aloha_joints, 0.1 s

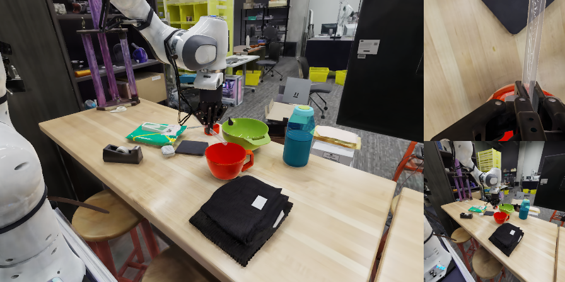R joints -2 7 -1 -126 7 134 102, 548 -12 138, 2 10 -100, 94 -35 -2, 10. Camera -28 -473 482, 70 54 -47, 61 -79 -2
[-0.027, 0.114, -0.026, -2.202, 0.121, 2.333, 1.787, 0.11]

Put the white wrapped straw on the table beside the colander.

[0.003, 0.149, -0.026, -2.158, 0.089, 2.327, 2.006, 0.10]
